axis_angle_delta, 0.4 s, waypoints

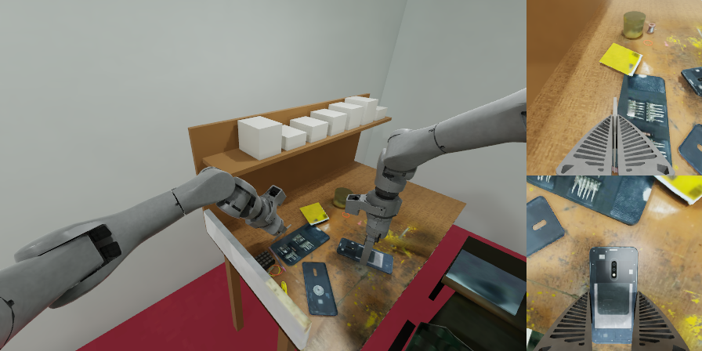R 539 -317 35, 0 -1 -100, 86 -51 0, 75. L 623 -42 56, 48 -40 -78, -66 -75 -2, 5. Base. Camera 46 27 618, 87 0 -50, 0 -100 0

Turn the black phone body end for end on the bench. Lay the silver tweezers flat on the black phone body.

right position: 0.4 0.3 0.2; rotation: 0.00 -0.01 1.00 33.4; gripper: 3.5
left position: -1.6 -1.6 -0.3; rotation: 0.15 0.13 -0.98 3.7; gripper: 0.0
base: 0.0 0.0 0.0
